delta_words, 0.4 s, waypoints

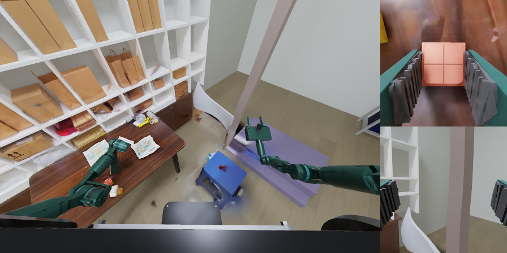R 457 647 613, 1 -33 94, 100 -1 -1, 80. L -553 869 319, -36 91 -21, -51 0 86, 32. Base. Camera 891, -1 77 64, 100 1 0

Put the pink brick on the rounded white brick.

R right 0 L right 2 up 44 near 6 tipaway 0 close 6 B500500499
